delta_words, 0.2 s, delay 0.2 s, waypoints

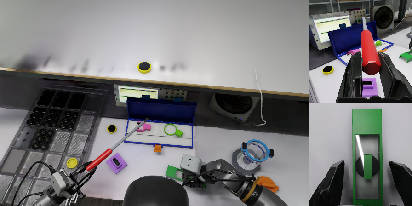R 127 790 236, -47 87 15, 33 1 94, 55. L -190 669 227, 72 -5 70, 70 6 -71, 18. Camera 820, 1 82 58, 100 -1 0

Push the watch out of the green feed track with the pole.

R left 1 down 12 tipaway 1 ccw 1 close 1 L near 1 tipaway 0 close 18
